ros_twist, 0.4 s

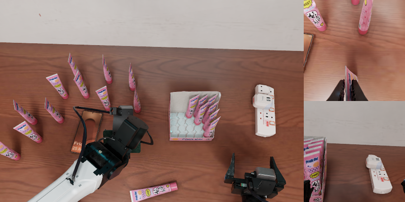R 242 -267 196, 99 -12 -6, -11 -98 15, 96. L 330 93 144, 64 2 -77, 3 -100 0, 6. Camera 75 -4 878, 44 2 -90, 4 -100 0

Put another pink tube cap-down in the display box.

right_twist: {linear: {x: 0.000, y: 0.000, z: 0.000}, angular: {x: 0.00, y: 0.00, z: 0.00}}
right_gripper: {position: 0.096}
left_twist: {linear: {x: -0.003, y: -0.039, z: 0.119}, angular: {x: 0.01, y: 0.01, z: 0.00}}
left_gripper: {position: 0.000}
